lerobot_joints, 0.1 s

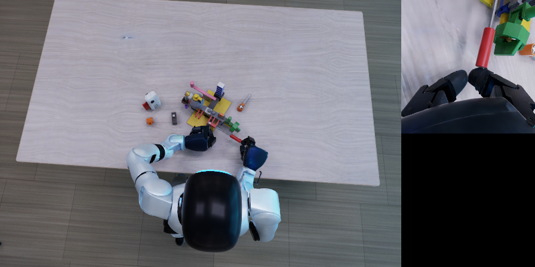R joints 14 -12 25 -12 -56 32 -43, 212 -144 31, 52 25 -82, 85 -23 48, 0, tips -14 88 123, -12 94 122, -51 51 54. L joints -52 38 -100 24 88 41 51, 273 9 44, 82 -35 -45, -40 -92 0, 19, tips 1 69 126, 2 94 130, 43 43 56. Camera 31 27 996, 23 1 -97, 3 -100 0
{"right_j1.pos": 14.0, "right_j2.pos": -11.9, "right_j3.pos": 25.3, "right_j4.pos": -12.1, "right_j5.pos": -56.0, "right_j6.pos": 31.9, "right_j7.pos": -43.1, "right_grip.pos": 0, "right_thumb_x.pos": -13.6, "right_thumb_y.pos": 87.7, "right_thumb_z.pos": 122.6, "right_index_x.pos": -12.3, "right_index_y.pos": 93.7, "right_index_z.pos": 121.5, "right_middle_x.pos": -51.3, "right_middle_y.pos": 50.9, "right_middle_z.pos": 53.5, "left_j1.pos": -52.4, "left_j2.pos": 38.0, "left_j3.pos": -100.0, "left_j4.pos": 24.4, "left_j5.pos": 88.3, "left_j6.pos": 40.5, "left_j7.pos": 51.3, "left_grip.pos": 20, "left_thumb_x.pos": 1.5, "left_thumb_y.pos": 68.7, "left_thumb_z.pos": 125.7, "left_index_x.pos": 2.2, "left_index_y.pos": 93.7, "left_index_z.pos": 130.0, "left_middle_x.pos": 42.7, "left_middle_y.pos": 42.5, "left_middle_z.pos": 56.4}

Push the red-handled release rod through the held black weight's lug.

{"right_j1.pos": 13.3, "right_j2.pos": -11.1, "right_j3.pos": 26.1, "right_j4.pos": -12.6, "right_j5.pos": -56.9, "right_j6.pos": 33.0, "right_j7.pos": -42.5, "right_grip.pos": 0, "right_thumb_x.pos": -13.6, "right_thumb_y.pos": 87.9, "right_thumb_z.pos": 122.5, "right_index_x.pos": -12.3, "right_index_y.pos": 93.8, "right_index_z.pos": 121.6, "right_middle_x.pos": -51.3, "right_middle_y.pos": 50.9, "right_middle_z.pos": 53.4, "left_j1.pos": -52.4, "left_j2.pos": 38.0, "left_j3.pos": -100.0, "left_j4.pos": 24.3, "left_j5.pos": 88.3, "left_j6.pos": 40.4, "left_j7.pos": 51.2, "left_grip.pos": 0, "left_thumb_x.pos": 1.4, "left_thumb_y.pos": 69.1, "left_thumb_z.pos": 125.6, "left_index_x.pos": 2.2, "left_index_y.pos": 94.0, "left_index_z.pos": 130.1, "left_middle_x.pos": 42.7, "left_middle_y.pos": 42.5, "left_middle_z.pos": 56.3}
